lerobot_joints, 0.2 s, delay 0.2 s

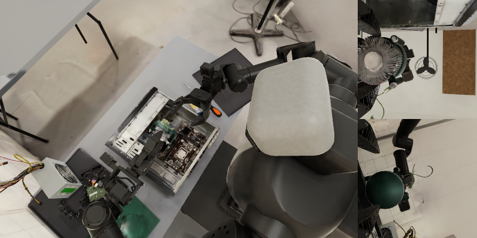R joints -11 -54 46 -110 -62 -11 49, 318 -4 299, 7 98 16, 95 -2 -31, 92. L joints -21 52 -29 -89 125 72 -18, 341 67 290, 0 -100 0, 0 0 100, 85. Camera 179 203 985, 20 -29 -93, -82 -57 0
{"right_j1.pos": -10.8, "right_j2.pos": -53.9, "right_j3.pos": 45.9, "right_j4.pos": -110.0, "right_j5.pos": -61.7, "right_j6.pos": -10.6, "right_j7.pos": 48.8, "right_grip.pos": 100, "left_j1.pos": -21.4, "left_j2.pos": 51.6, "left_j3.pos": -28.6, "left_j4.pos": -89.4, "left_j5.pos": 125.5, "left_j6.pos": 71.8, "left_j7.pos": -18.5, "left_grip.pos": 92}

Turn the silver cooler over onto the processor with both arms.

{"right_j1.pos": -23.6, "right_j2.pos": -53.0, "right_j3.pos": 51.3, "right_j4.pos": -110.4, "right_j5.pos": -50.2, "right_j6.pos": -9.9, "right_j7.pos": 44.9, "right_grip.pos": 100, "left_j1.pos": -21.4, "left_j2.pos": 51.6, "left_j3.pos": -28.6, "left_j4.pos": -89.4, "left_j5.pos": 125.5, "left_j6.pos": 71.8, "left_j7.pos": -18.5, "left_grip.pos": 47}
